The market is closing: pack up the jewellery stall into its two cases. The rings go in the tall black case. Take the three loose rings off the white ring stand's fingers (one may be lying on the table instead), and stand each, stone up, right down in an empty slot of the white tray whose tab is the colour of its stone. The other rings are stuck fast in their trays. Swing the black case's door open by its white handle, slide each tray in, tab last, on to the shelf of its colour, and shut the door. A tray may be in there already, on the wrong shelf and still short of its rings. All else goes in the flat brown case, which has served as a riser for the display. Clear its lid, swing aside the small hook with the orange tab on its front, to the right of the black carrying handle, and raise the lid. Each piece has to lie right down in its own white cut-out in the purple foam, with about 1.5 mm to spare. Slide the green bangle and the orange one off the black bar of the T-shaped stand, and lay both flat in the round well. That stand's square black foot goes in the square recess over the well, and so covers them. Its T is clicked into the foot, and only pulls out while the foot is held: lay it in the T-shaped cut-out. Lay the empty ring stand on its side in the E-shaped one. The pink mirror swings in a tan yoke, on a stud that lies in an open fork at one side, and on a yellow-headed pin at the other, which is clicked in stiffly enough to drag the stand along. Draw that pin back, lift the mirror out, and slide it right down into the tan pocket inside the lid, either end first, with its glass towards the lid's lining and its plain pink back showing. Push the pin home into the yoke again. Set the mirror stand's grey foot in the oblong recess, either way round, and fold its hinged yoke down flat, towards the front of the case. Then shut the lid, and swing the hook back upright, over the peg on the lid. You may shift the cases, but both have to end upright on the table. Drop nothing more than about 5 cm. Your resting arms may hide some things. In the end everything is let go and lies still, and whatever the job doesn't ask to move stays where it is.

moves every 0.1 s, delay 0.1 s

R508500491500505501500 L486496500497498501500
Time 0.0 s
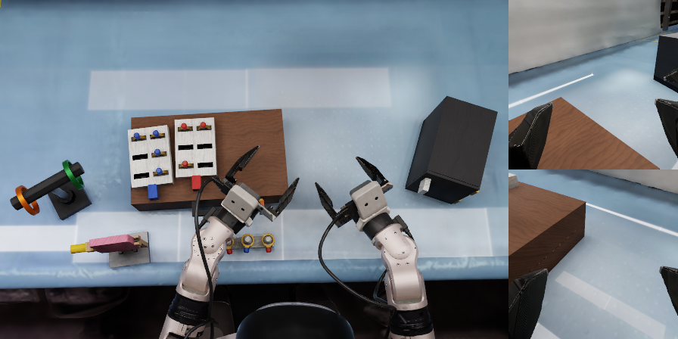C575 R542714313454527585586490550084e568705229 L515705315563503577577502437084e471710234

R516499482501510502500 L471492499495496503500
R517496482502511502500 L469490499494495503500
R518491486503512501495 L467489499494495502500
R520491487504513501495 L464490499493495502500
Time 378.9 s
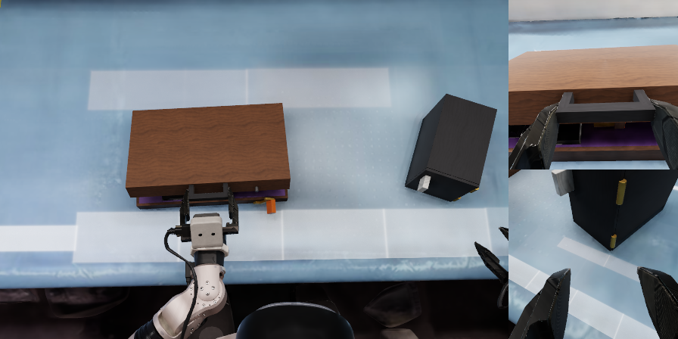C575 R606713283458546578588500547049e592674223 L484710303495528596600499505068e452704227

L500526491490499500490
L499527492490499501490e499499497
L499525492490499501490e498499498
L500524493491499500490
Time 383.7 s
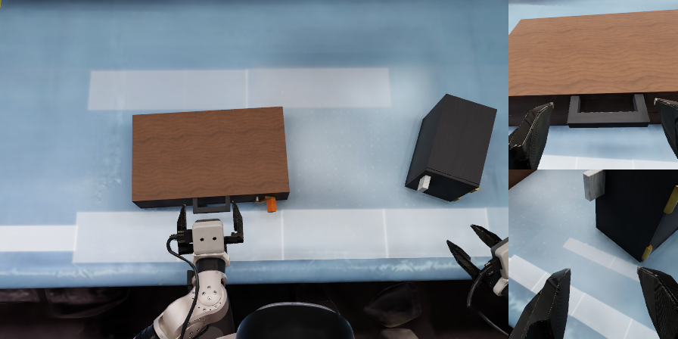C575 R593716285455546577586501550049e592671219 L484717298493541591600500508083e452703226

R456507507501494500492 L484484493496491498500
R455508505500494500492 L476483490495489498500e494497503
R470506503500496500495 L481488493497492499500e493496502
R474505502500496501490 L477491492497492499500
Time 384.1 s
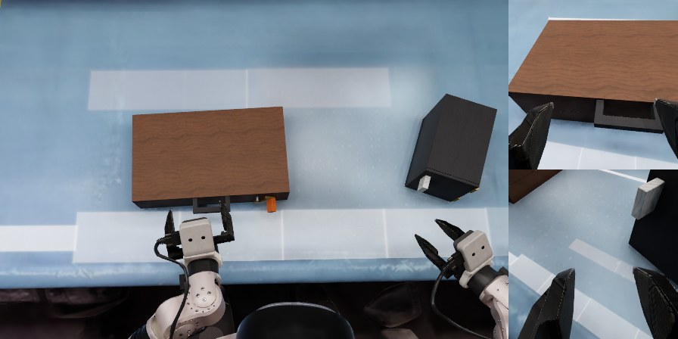C575 R580718288450545574583500556043e592671218 L478711296483545587598500519083e452703227

R475505503501497500491 L470493491498491499500
R470506503500496501495 L463492489498489499500
R469507502500496501491 L461493490499490499500
R469507502500496501491 L460494492500491498500e475470482
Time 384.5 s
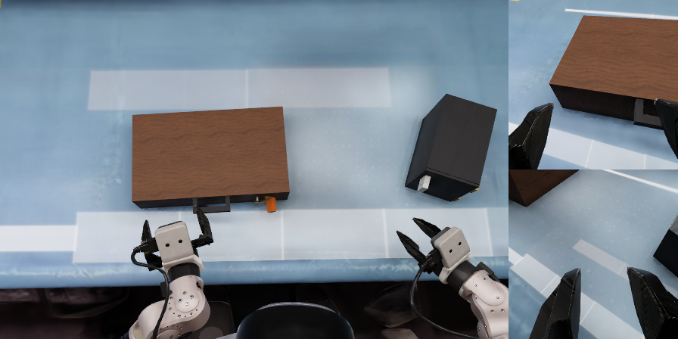C575 R571719289447545572581500559033e592672219 L467710292473548583595501530083e447699223

R470507502500497501494 L462495493502491498500
R470506502500496500491 L462497496503492498500
R469506502500496500491 L459500498504493500500
R469506501500496501495 L457502499503493501500
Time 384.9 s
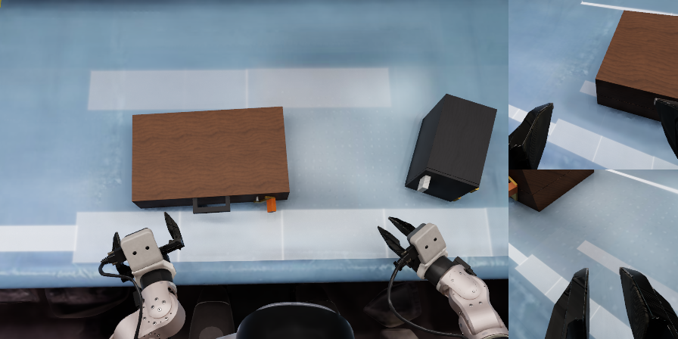C575 R562721291445544571579500562020e591675221 L454710289466550579592500540083e441690215

R465507502500496501491 L457504500504493501500
R461508503500495501492 L456507501504494502500
R469506501500496500495 L467506501503496502500e498489493
R467507500500495500500 L480501502503498502500e496492498
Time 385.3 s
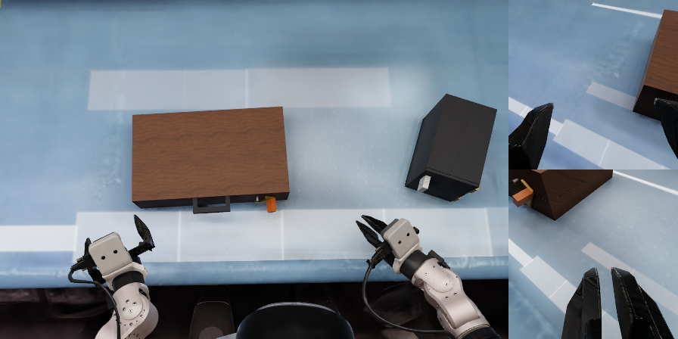C575 R551723293442543569576500565010e590679223 L440714288460549578589499546083e441685209

R463507501500495500500 L492497502
R468504501500496501500 L496498501
R468506500500495500492 L497499500
R464506501500495501492 L497499500
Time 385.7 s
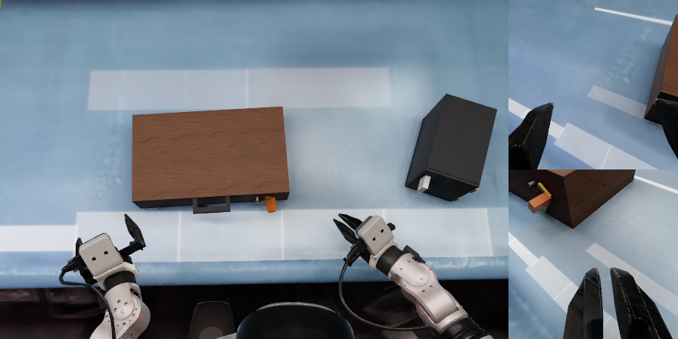C575 R542725294439544566574500567005e588685226 L438714288459547578588499547083e440683208

R458506503501494501500 L497499500
R462507501500495500500 L497499501
R469505500501495500500 L498499501
R473503499501496500500
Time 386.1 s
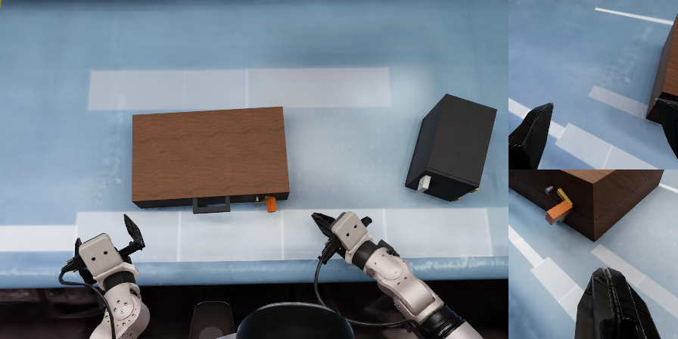C575 R531728295436543564571500570000e585691231 L437714288459547578588499547083e440683208

R477502500501496501500
R479501500501497501500
R482500500501497501500 Le496496503
R484499500501497500500 Le496495503
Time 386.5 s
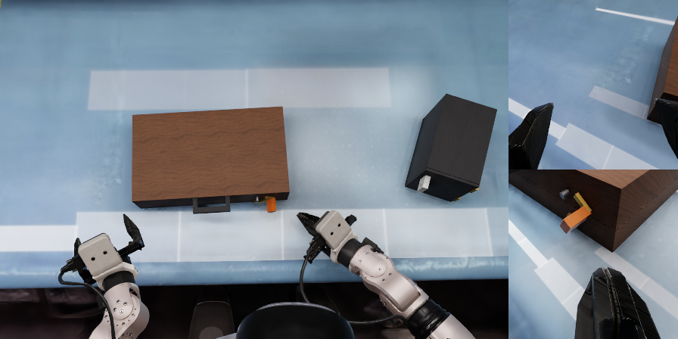C575 R525729296435543562569501572000e582694233 L437714288459546578588500547083e440683208

R485498501501497500500
R485498501501497501500 L500503498
R485498500502497501500 L500502499
R487498500502498501500
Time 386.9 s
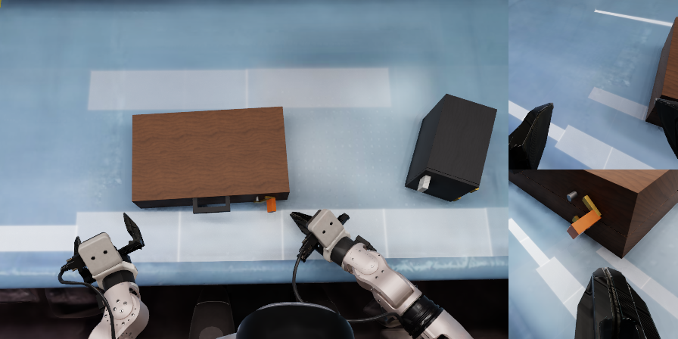C575 R522730296434544561568501573000e581695235 L437713288459546579589499546083e439682209

R490497499
R492496500
R493495500
R493495500
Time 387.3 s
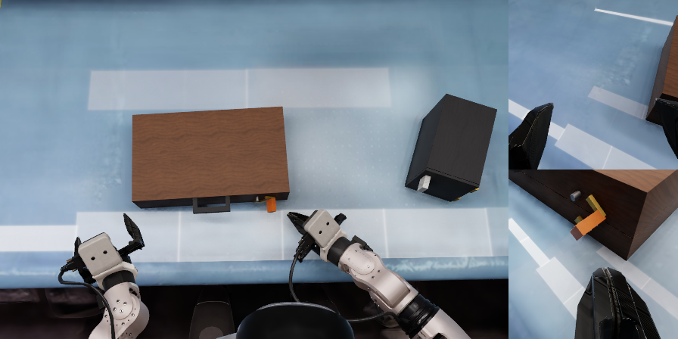C575 R521730296434544561568500573000e580696235 L437714288459546579589499546083e439682209

R492495499
R494496499
R496497499
R498498500
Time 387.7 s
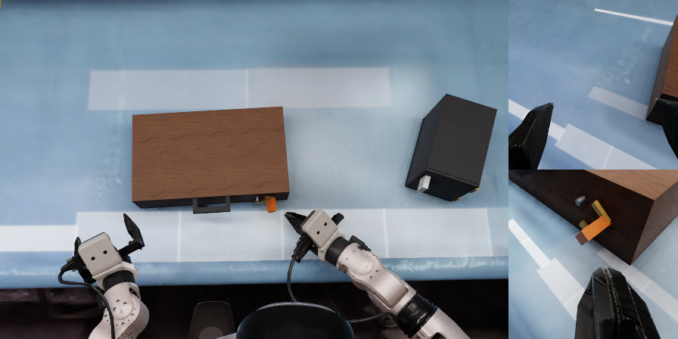C575 R519730296433543561567500574000e580697235 L437714288459546579589499546083e439682209

R498498500
hold
hold
hold
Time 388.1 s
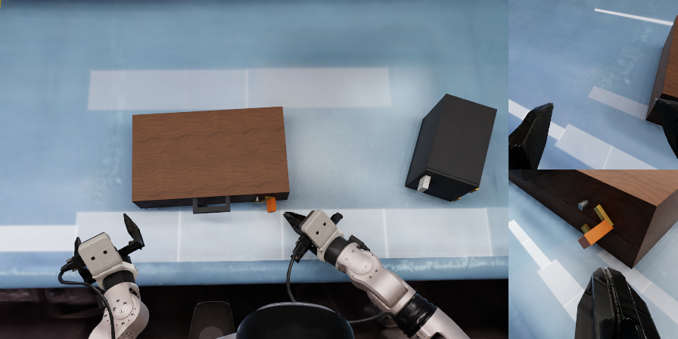C575 R519729296432542561567500574000e579697236 L437714288459546579589499546083e439682209

hold
R493506507
R486510514
R490511512
R495507507
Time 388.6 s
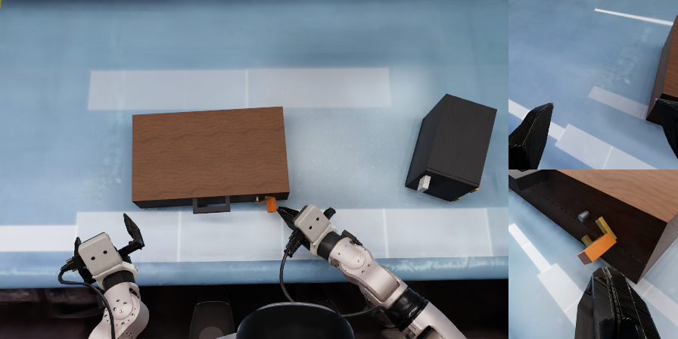C575 R515730299432541561567500574000e577699238 L437714288459546579589499546083e439682209

R495500504
R493493503
R494490501
R493487499
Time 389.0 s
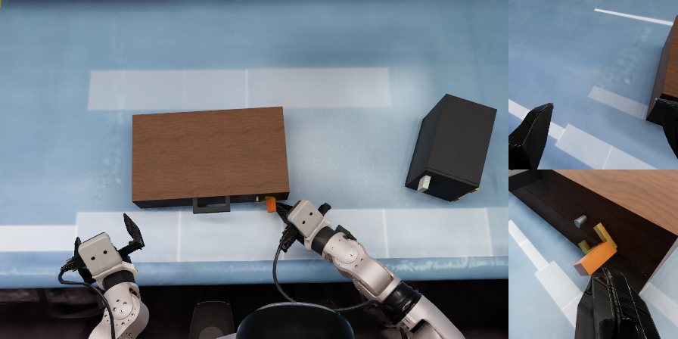C575 R513730301433543561567499574000e575699241 L437714288459546579589499546083e439682209

R491485500
R490486500
R489487500
R491490500
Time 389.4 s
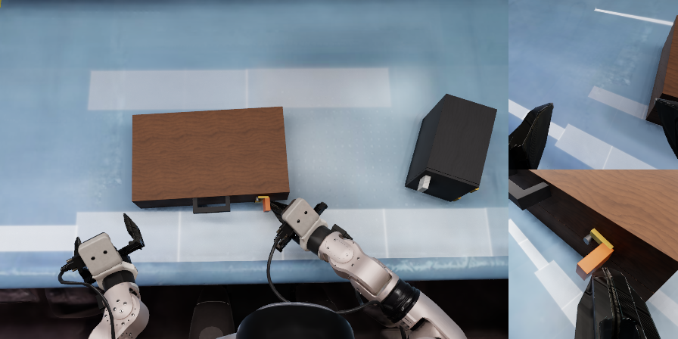C575 R511727301434544561567498574000e575699242 L437714288459546579589499546083e439682209

R495494500
R497496500
R497496500
R497496500
R497496500
R497496500
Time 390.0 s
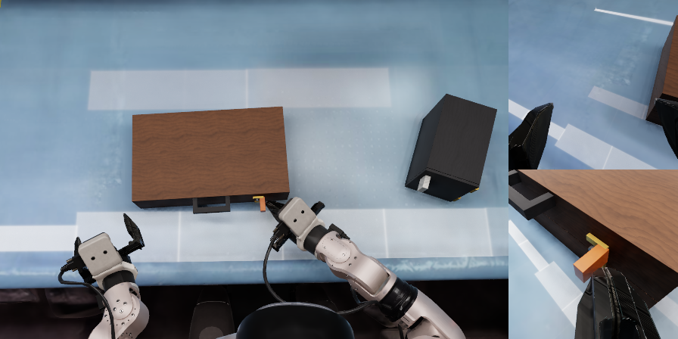C575 R510725301434544561567498574000e574699243 L437714288459546579589499546083e439682209

R498497500
R498497500
R498497500
R498498499
R499498499
R499498500
R499499500
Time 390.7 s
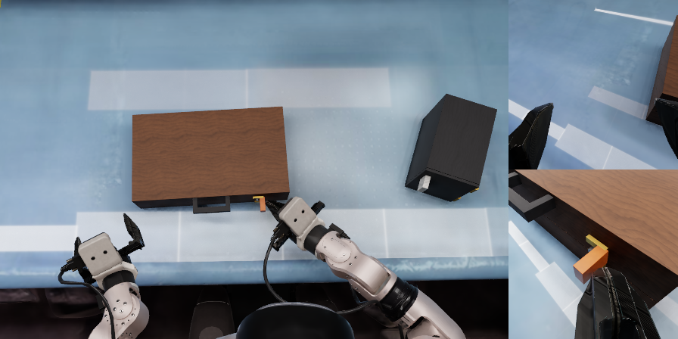C575 R510725301434543561567499574000e575699243 L437714288459546579589499546083e439682209

R499499499
hold
R511497492
R523494485
R534493486500505499500
R542498494499511497500
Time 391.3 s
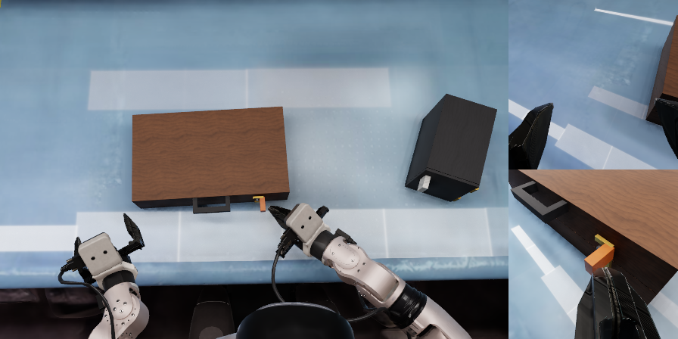C575 R513722297431541560566500575000e578697239 L437714288459546579589499546083e439682209

R541497499499513497500
R542498503499515497500
R542499503499515497514
R542500503498516497508
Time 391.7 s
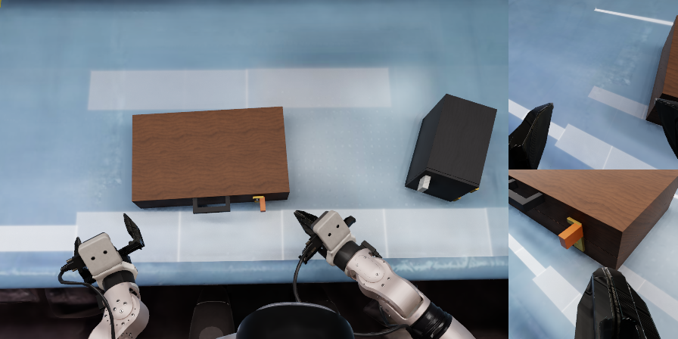C575 R524720295439541568574501567001e583693231 L437714288459546579589499546083e439682209

R544500503498516496514
R544499502498516496508
R545499502498516495518
R544499502498516496513
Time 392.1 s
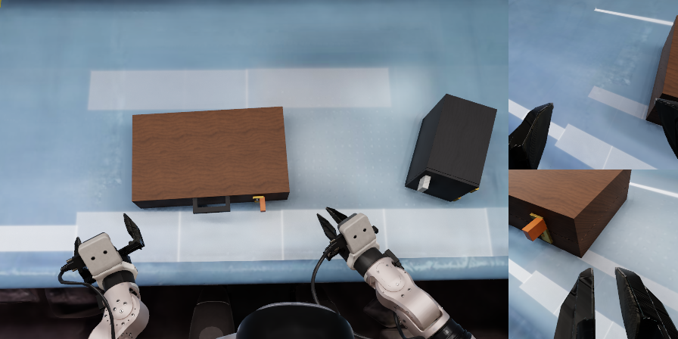C575 R536718295450542576584502554018e586688225 L437714288459546579589499546083e439682209

R544499502498515496519
R544500501498515496513
R545499501498515495519
R545499501498516495513
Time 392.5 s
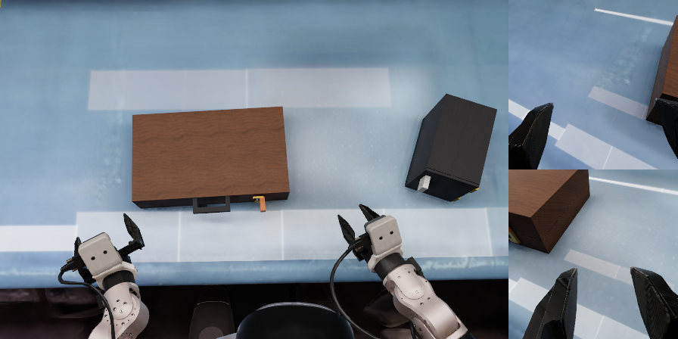C575 R550716295464542583592503538045e588682219 L437714288459546579589499546083e439682209

R546500500497516495514
R546500500497516496508
R545500500497515496506
R541501500497514495500
